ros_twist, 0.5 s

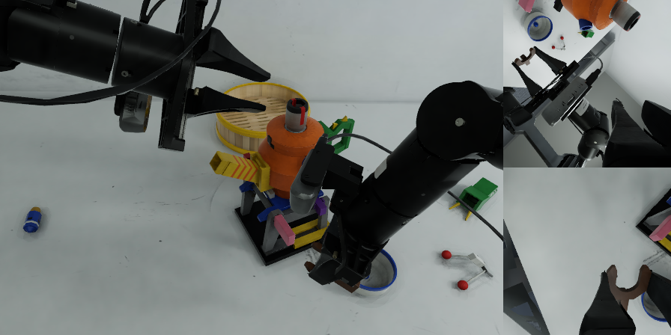R 260 -74 147, 3 37 -93, 92 -38 -12, 45. L 327 15 333, 21 -89 -40, 71 -14 69, 27. Camera 14 19 515, 74 -1 -67, 0 -100 1

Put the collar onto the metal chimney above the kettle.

right_twist: {linear: {x: 0.008, y: 0.004, z: 0.035}, angular: {x: 0.27, y: 0.27, z: -0.60}}
right_gripper: {position: 0.034}
left_twist: {linear: {x: 0.000, y: 0.000, z: 0.000}, angular: {x: 0.00, y: 0.00, z: 0.00}}
left_gripper: {position: 0.026}
